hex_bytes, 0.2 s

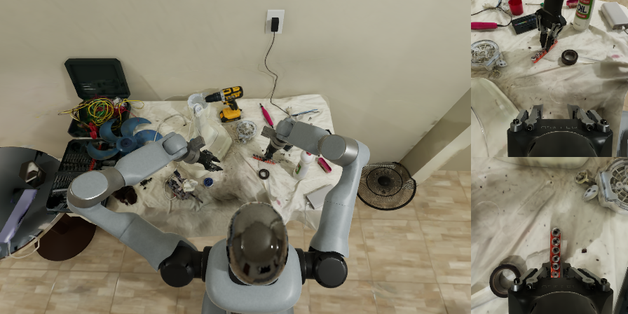R 124 1259 736, -26 96 10, 36 0 93, 17. L -91 1143 636, 54 82 18, 32 -1 -95, 42. Camera 1273, -2 86 51, 100 2 0

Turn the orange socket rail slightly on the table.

8467DB73D7BF7FC8F7FD580080080080080080096D
